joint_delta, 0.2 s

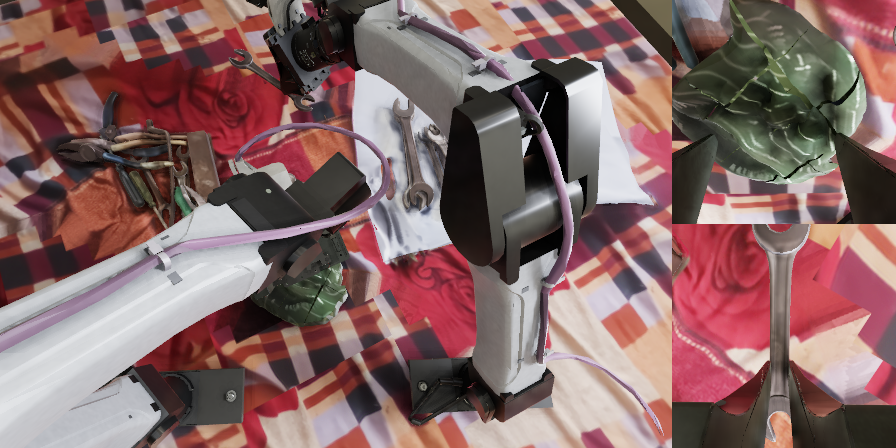R joints 23 132 109 -27 -28 -17, 495 54 99, 34 65 -68, 80 -58 -15, 13. L joints -47 91 57 -53 -12 -69, 182 40 77, 19 10 -98, 38 -93 -2, 87. Camera 104 -8 584, 27 -3 -96, -4 -100 2

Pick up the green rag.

R450450423490399466487 L510516485531515513499
